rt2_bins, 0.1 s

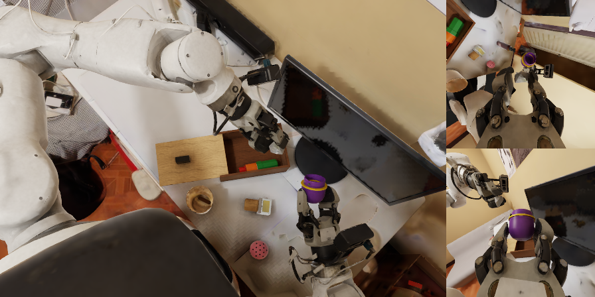R 423 -25 300, 44 88 19, 86 -34 -39, 54. L 411 96 360, 30 -72 -63, 33 -54 77, 28. Camera 200 -2 1041, 17 22 -96, 79 -61 0

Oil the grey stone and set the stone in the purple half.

0 128 129 129 130 126 129 227 129 130 132 131 125 122 255
